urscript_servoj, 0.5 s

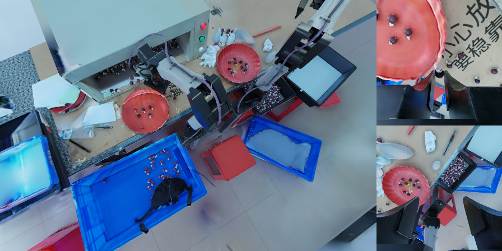R joints -65 85 110 -87 -6 -10, 127 -416 316, 28 -38 -88, -80 -60 0, 87. L joints 12 78 56 -52 -8 -24, 244 230 108, 25 19 -95, 59 -80 -1, 17. Camera -130 302 798, 22 -13 -97, -50 -86 0
servoj([-1.1339, 1.4870, 1.9215, -1.5263, -0.0967, -0.1794]) # right
rq_move(0) # right
servoj([0.2018, 1.3539, 0.9795, -0.9074, -0.1411, -0.4132]) # left
rq_move(205) # left

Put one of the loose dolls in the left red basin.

servoj([0.7684, 1.4583, 0.9183, -0.6389, 0.0291, 0.0702]) # left
rq_move(248) # left
